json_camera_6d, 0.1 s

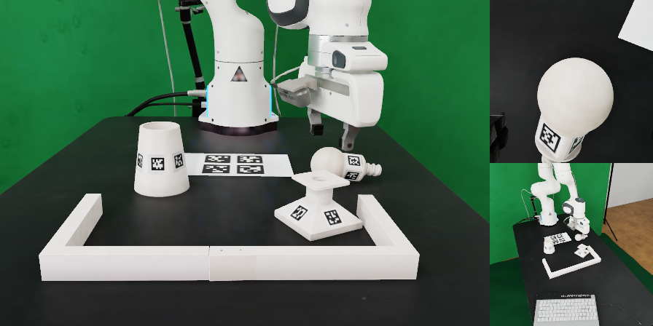R 139 -46 765, -2 95 31, -34 -30 89, 80. Camera 265, 2 -95 -30
{"arm": {"position": [0.139, -0.046, 0.765], "rotation": [-0.940, 0.086, -0.329, -0.340, -0.297, 0.893], "gripper": 0.080}}

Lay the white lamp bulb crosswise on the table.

{"arm": {"position": [0.140, -0.016, 0.772], "rotation": [-0.946, 0.079, -0.315, -0.324, -0.297, 0.899], "gripper": 0.080}}
